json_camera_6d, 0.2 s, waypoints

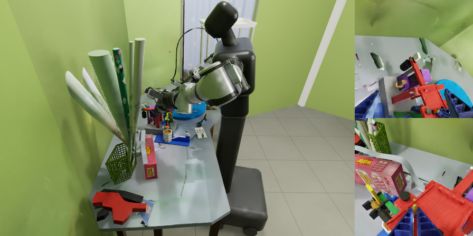R -60 -78 1307, -72 66 -24, -58 -37 73, 7. L -123 -80 1154, -60 -1 80, 36 -89 26, 82. Camera 886, 0 -82 -57
{"right": {"position": [-0.060, -0.078, 1.307], "rotation": [-0.390, -0.656, -0.646, -0.578, -0.371, 0.726], "gripper": 0.007}, "left": {"position": [-0.123, -0.080, 1.154], "rotation": [-0.709, -0.447, -0.545, 0.364, -0.894, 0.260], "gripper": 0.082}}

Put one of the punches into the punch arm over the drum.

{"right": {"position": [-0.061, -0.075, 1.310], "rotation": [-0.391, -0.656, -0.646, -0.578, -0.371, 0.726], "gripper": 0.000}, "left": {"position": [-0.123, -0.080, 1.154], "rotation": [-0.709, -0.448, -0.545, 0.364, -0.894, 0.261], "gripper": 0.082}}
